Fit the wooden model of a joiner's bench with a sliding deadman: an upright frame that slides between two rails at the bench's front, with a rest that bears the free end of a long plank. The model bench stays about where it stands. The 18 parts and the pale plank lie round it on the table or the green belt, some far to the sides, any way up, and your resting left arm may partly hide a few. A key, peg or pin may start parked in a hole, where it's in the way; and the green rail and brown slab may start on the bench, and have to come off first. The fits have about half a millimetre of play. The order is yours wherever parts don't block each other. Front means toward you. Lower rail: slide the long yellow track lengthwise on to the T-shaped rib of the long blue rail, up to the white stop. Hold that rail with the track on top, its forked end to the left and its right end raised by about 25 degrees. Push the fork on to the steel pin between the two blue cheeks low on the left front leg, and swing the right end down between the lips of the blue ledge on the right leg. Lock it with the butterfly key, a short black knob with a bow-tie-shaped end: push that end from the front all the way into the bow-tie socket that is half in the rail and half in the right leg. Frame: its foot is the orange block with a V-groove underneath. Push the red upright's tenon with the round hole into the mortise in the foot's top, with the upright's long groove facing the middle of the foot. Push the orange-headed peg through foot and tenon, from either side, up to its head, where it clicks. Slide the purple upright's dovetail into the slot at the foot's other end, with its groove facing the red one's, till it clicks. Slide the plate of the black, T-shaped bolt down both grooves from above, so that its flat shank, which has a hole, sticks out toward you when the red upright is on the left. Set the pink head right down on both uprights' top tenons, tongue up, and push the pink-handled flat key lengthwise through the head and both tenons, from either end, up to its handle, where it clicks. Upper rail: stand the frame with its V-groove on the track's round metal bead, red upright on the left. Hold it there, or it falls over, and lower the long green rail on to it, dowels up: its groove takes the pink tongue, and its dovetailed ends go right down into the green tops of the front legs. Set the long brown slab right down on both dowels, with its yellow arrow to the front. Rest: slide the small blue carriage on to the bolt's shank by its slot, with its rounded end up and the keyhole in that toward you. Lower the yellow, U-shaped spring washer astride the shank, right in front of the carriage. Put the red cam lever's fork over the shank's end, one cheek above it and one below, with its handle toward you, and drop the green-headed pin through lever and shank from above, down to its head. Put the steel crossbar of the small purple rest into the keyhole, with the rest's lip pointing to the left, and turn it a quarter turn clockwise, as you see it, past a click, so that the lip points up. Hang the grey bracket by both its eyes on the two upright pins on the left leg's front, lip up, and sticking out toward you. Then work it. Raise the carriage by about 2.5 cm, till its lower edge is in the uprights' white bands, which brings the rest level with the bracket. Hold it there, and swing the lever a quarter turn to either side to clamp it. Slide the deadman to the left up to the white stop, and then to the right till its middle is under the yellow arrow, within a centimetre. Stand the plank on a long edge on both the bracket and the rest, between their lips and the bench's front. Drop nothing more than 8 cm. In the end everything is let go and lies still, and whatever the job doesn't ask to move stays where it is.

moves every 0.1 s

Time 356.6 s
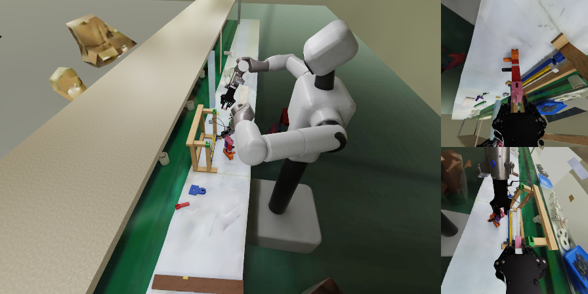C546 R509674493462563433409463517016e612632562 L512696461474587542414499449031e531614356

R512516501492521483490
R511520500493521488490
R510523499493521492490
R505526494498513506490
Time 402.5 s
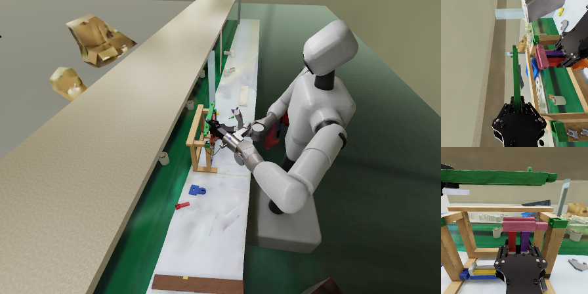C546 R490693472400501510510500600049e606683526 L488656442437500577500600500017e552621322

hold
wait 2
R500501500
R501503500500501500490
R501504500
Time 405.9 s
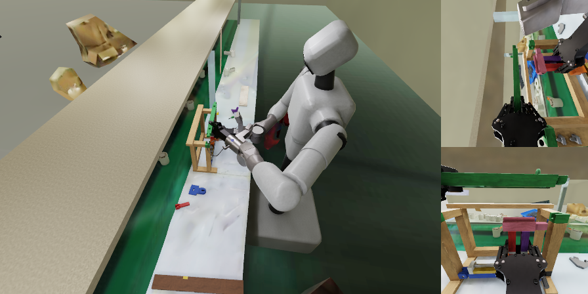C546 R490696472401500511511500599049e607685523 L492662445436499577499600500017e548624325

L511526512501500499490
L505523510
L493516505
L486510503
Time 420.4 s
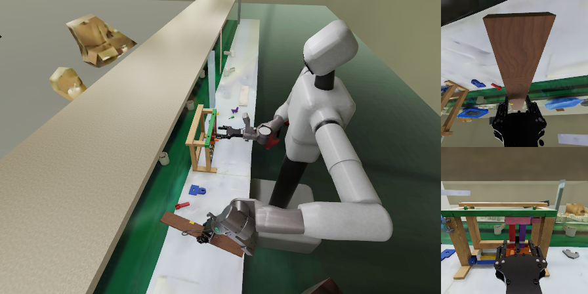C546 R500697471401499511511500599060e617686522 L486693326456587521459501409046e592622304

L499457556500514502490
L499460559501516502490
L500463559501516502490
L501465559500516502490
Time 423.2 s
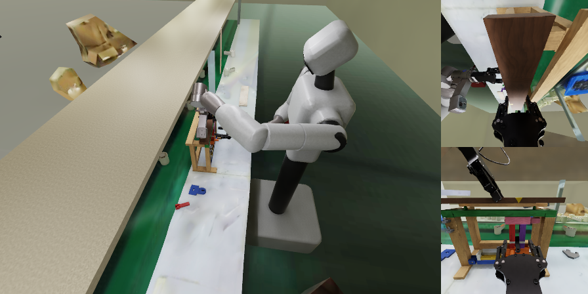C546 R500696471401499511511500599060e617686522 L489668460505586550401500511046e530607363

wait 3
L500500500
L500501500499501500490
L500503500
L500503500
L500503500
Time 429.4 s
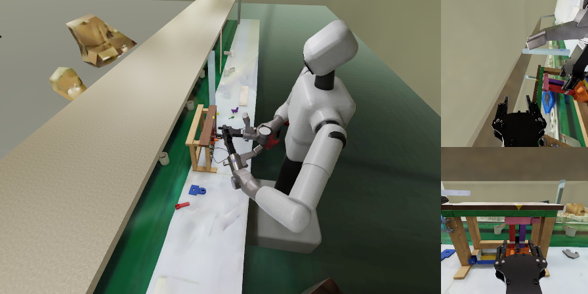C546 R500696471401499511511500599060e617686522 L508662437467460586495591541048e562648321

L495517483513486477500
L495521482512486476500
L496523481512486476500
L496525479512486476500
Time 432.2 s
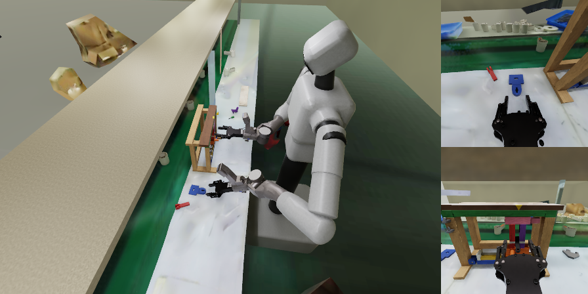C546 R500696471401499511511500599060e617686522 L488723388415550517520500598048e579654315

L485506503
L491503502
L493504502
L493505503
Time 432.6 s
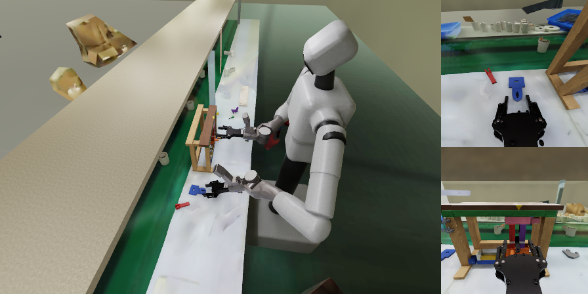C546 R500696471401499511511500599060e617686522 L484725389415550517520500598048e578657317

L492504503
L493503502
L493503502
L494504502
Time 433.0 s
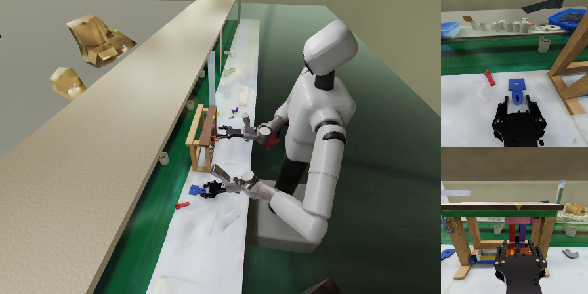C546 R500696471401499511511500599060e617686522 L481727390415550517520500598048e576658319

L494504502
L497502501
hold
L500500501500500500460
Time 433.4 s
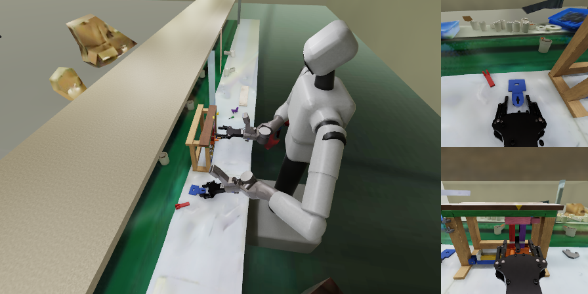C546 R500696471401499511511500599060e617686522 L480727390415550517520500598041e576659319

L500500501500500500460
L500500501500500500466
L500500501500500500470
L500500501500500500470
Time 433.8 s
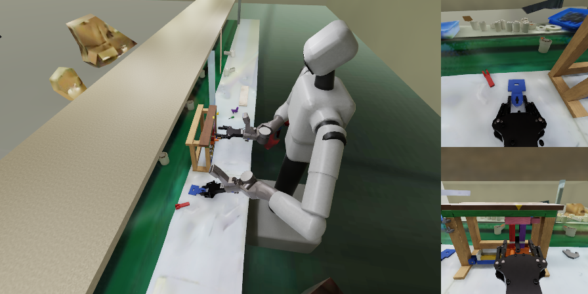C546 R500696471401499511511500599060e618685523 L480727390415550517520500598032e576659319

L500500501500500500470
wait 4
R504498513497499500500 L500490500
R508495526493498500500 L500479500
R513503547490499500500 L500471501
R516512559486500501500 L502470502501501501490
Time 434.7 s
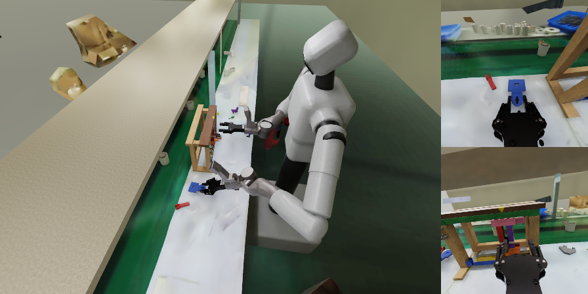C546 R503696483400500509509515599060e623680532 L481720390415550517520500598032e576656317

R516518565487501501500 L511474509503505502490
R515518564488501501500 L518478514503508503490
R512517556492501502500 L530478521504514504490
R509515546496501502500e511484513 L539475526505519505490
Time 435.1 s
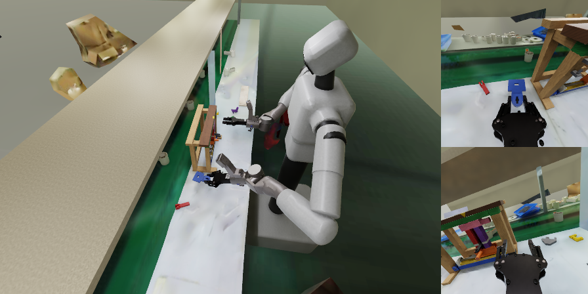C546 R508702506400498510508532594060e629669543 L489708398416543533535497593032e579648312

R505514529498501501500e507495503 L543477525505524507490
R503513520499502501500 L543479525504527508490
R501507509 L538485520501526508490
R500503503 L533486520500526509490
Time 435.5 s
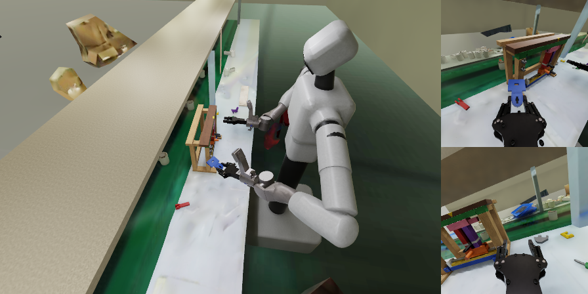C546 R509706512401497511509534594060e631668544 L505699409431530566569499572032e584636307

L526489518497526511490
L520491517495525513490
L514491517494524514490
L511490518493524514490
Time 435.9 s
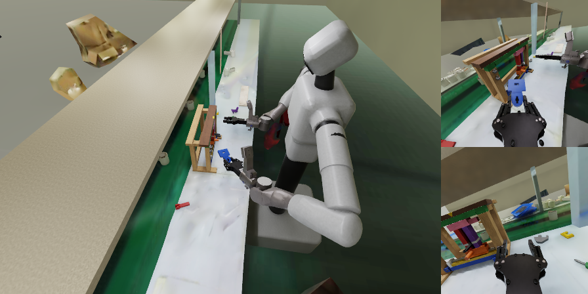C546 R509706512401497511509534594060e631668544 L514696418456526586589519541032e584634307

L508490519493523515490
L507490520493523516490
L505491519492523516490
L503490519492523516490
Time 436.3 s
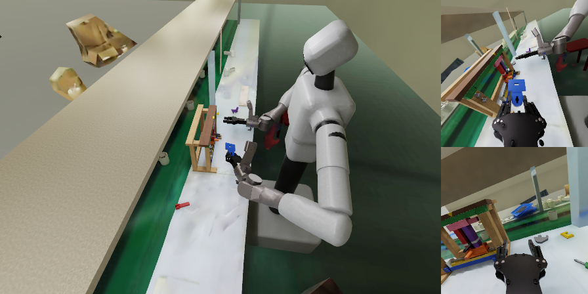C546 R509706512401497511510534594060e631669544 L519693426482530594591542504032e580638309

L502490519492522517490
L503490520492522517490
L503491521490522517490
L502492521489521517490
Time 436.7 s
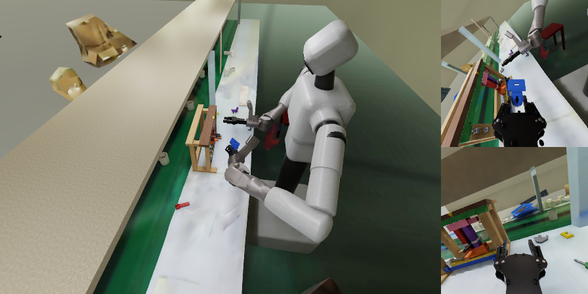C546 R509706512401497511510534594060e631669544 L521691433504543590574559469032e571644314

L502492522488520517490
L503493522487519518490
L504493523487518519490
L505495524486517518490
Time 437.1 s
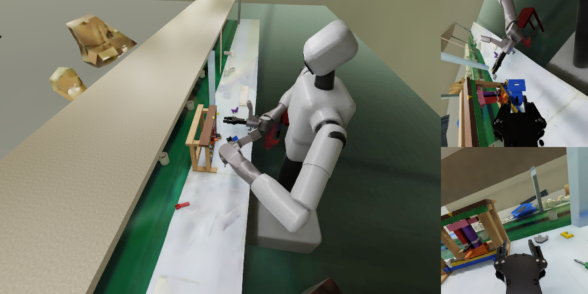C546 R509706512401497511510534594060e631669544 L522691441513563577545565439032e559647322

L505497524483515519490
L505498524482513520490
L506499525482511520490
L506501524481508520490
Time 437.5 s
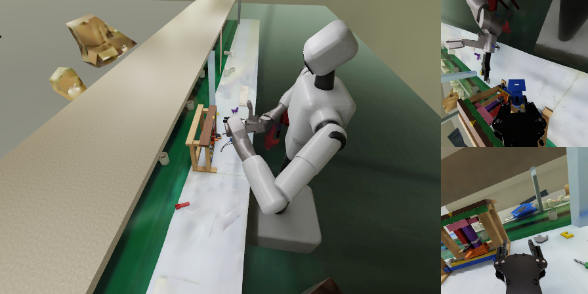C546 R509706512401497511510534594060e631669544 L522692449502584554517553417032e546646336

L505501524481507520490
L505502524481507521490
L502502524480506521490e465463558
L500502524479506521490e467440565
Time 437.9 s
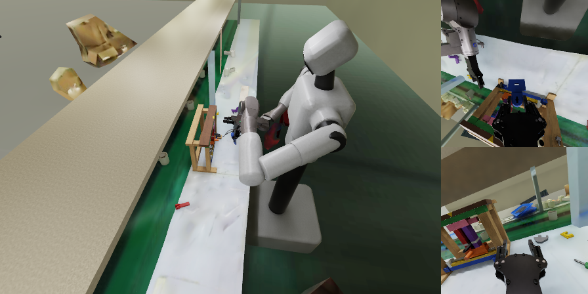C546 R509706512401497511510534594060e631669544 L523693459479593530498530405032e533636357

L488500521480505522490
L482498520481504521490
L478496518485502518490e501443562
L475495516488501516490e508456553
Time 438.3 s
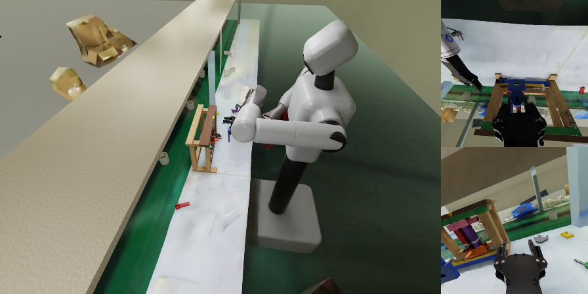C546 R509706512401497511510534594060e631669544 L516692467455589509489505401032e528614382

L475496510492501511490
L479498506495501506490
L484500501e505484509
L489500500e506480507
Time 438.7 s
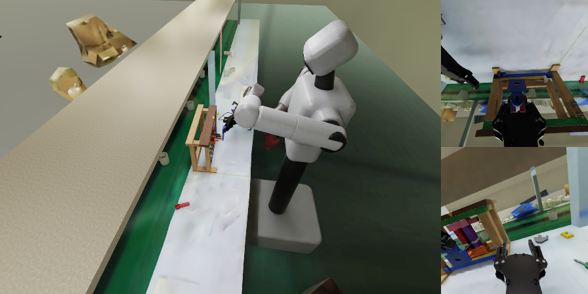C546 R509706512401497511510534594060e631669544 L510691470449586505488499401032e530607390

L492498499
L496499498
hold
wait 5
L498500500501499499490
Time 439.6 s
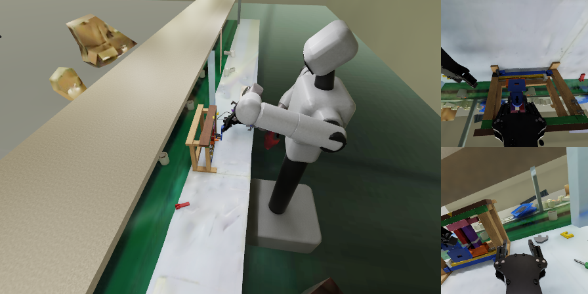C546 R509706512401497511510534594060e631669544 L508691470448586504488498401032e531604391

L497499501503499498490
L496499501e503488500
L498499501e505485504
L495497500
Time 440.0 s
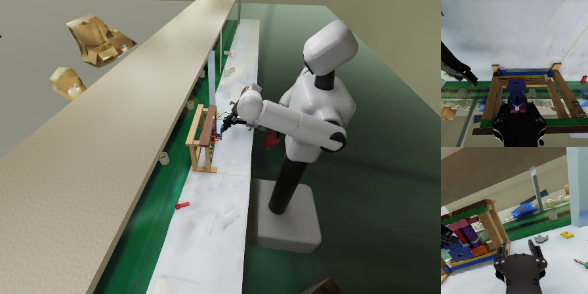C546 R509706512401497511510534594060e631669544 L507691470450586506489501401032e532600391

L496499500
L498500501
L498500501e504491505
L496500501e504490505
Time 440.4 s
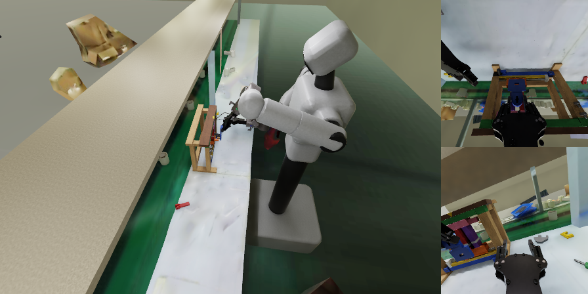C546 R509706512401497511510534594060e631669544 L507691470451587506489501401032e533599391

L491498500
L493499501
L494500501
L493501501
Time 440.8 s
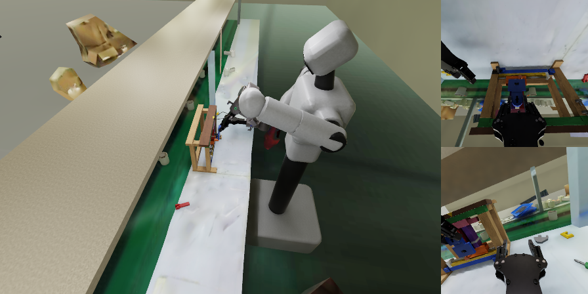C546 R509706512401497511510534594060e631669544 L504690470450586506489501401032e533598392

L494501501
L494500501
L494500501
L495501501e502497503
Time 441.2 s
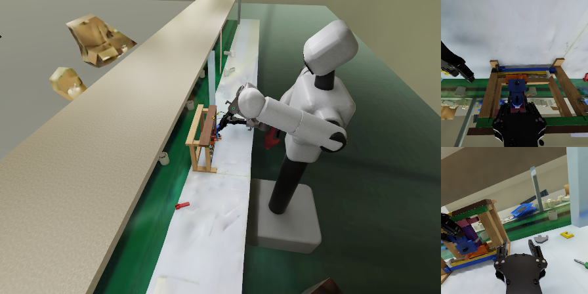C546 R509706512401497511510534594060e631669544 L501691471450586506489501401032e533598392

L494501501e502498503
L492499501
L494500501
L496500501
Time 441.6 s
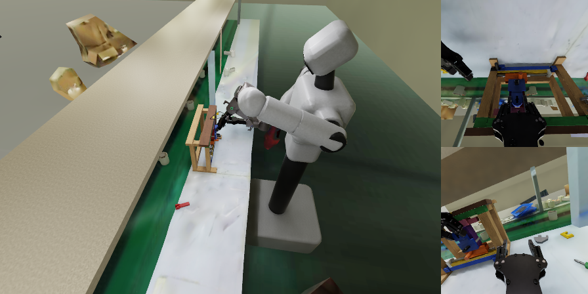C546 R509706512401497511510534594060e631669544 L499690471450586506489501401032e533597392

L497501501
L497501501
L497501501
hold
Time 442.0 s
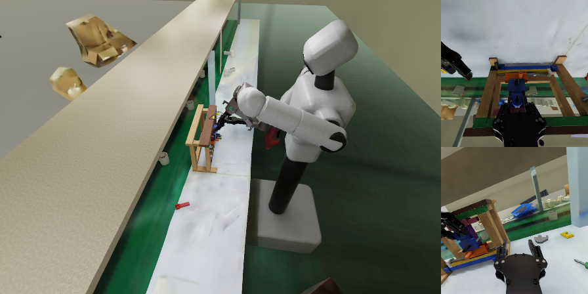C546 R509706512401497511510534594060e631669544 L498690471450586506489501401032e533598392

hold
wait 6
L500500500500500501514
L500500500500500501511
L500500500500500500509
